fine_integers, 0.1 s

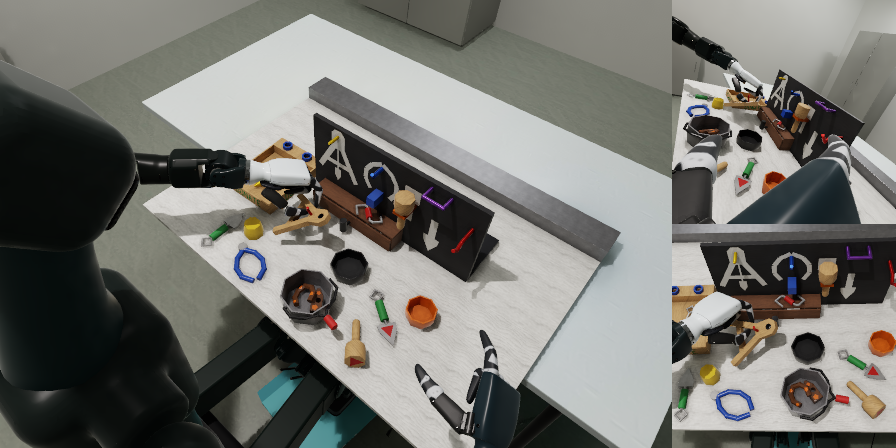R 382 -349 257, 48 88 -5, 83 -43 36, 95, tips -2 28 199, 4 137 199, -12 80 139, -35 88 135, -57 99 133. L 530 115 103, -2 -58 -82, 92 -34 22, 15, tips -15 89 186, -7 158 172, 5 111 123, 28 117 119, 51 127 115. Camera 28 -422 942, 47 43 -77, 67 -74 0
38174,-34890,25741,-14939,-13148,-17672,9496,-171,2836,19898,426,13725,19882,-1205,8016,13862,-3493,8844,13469,-5729,9926,13333,53013,11502,10313,21776,14116,-4753,1529,-1512,8942,18622,-689,15823,17211,486,11076,12314,2802,11719,11877,5125,12737,11501

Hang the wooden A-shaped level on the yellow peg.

38175,-34888,25745,-14930,-13142,-17687,9500,-174,2836,19898,426,13727,19882,-1206,8016,13862,-3492,8844,13466,-5730,9926,13333,53324,12039,10584,19996,14090,-4525,0,-1512,8940,18621,-689,15806,17207,486,11076,12314,2802,11719,11877,5125,12737,11501
